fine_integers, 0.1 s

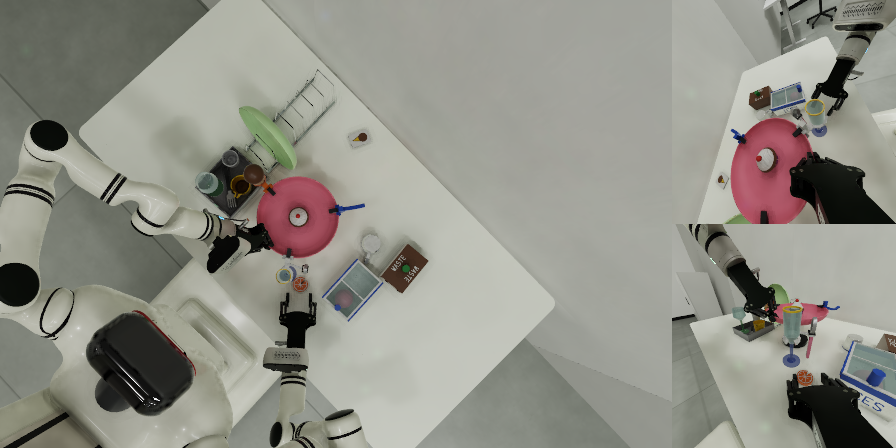R 246 -115 44, 65 57 -51, 66 -75 1, 50. L 299 30 121, 27 -51 -82, -93 7 -36, 4. Camera 368 -105 1354, 6 4 -100, 68 -73 1
24628,-11469,4381,-23017,-8822,-13222,4984,29884,3039,12113,18574,-22004,8981,423

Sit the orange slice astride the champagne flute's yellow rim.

24585,-11547,3694,-23174,-8579,-13241,5076,29879,3038,12112,18573,-22008,8997,0
